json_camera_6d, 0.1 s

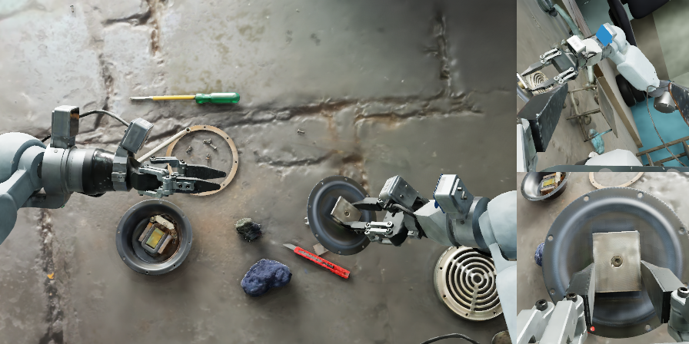R 157 74 1213, -70 0 71, 45 -77 44, 39. L -56 12 1023, 100 7 -3, -5 20 -98, 83. Camera 1332, 0 -24 -97
{"right": {"position": [0.157, 0.074, 1.213], "rotation": [-0.551, -0.635, -0.542, 0.453, -0.773, 0.445], "gripper": 0.039}, "left": {"position": [-0.056, 0.012, 1.023], "rotation": [0.063, -0.978, -0.199, -0.046, 0.196, -0.980], "gripper": 0.083}}

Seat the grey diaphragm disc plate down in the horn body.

{"right": {"position": [0.095, 0.079, 1.177], "rotation": [-0.346, -0.688, -0.638, 0.362, -0.725, 0.586], "gripper": 0.000}, "left": {"position": [-0.056, 0.012, 1.023], "rotation": [0.064, -0.978, -0.198, -0.046, 0.195, -0.980], "gripper": 0.082}}
